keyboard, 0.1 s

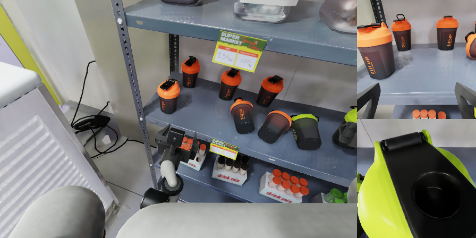R 585 432 372, 32 48 82, 94 -1 -35, 78. L 17 458 387, 30 -4 95, 95 10 -29, 89. Base. Camera 532, 1 72 70, 100 -1 0

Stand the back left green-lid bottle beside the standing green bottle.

R> a2 f2 s6 x15
